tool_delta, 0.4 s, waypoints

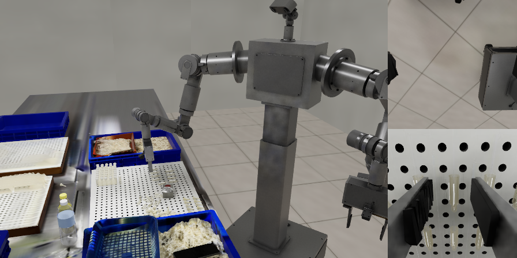R -239 848 1690, 6 100 2, -21 0 98, 31. L 576 712 962, 0 100 4, -79 -2 61, 96. Base. Head -35 48. Camera 907, 0 34 94, 100 0 0

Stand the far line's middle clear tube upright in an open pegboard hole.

R498501505500498501499 B500500500 E500500
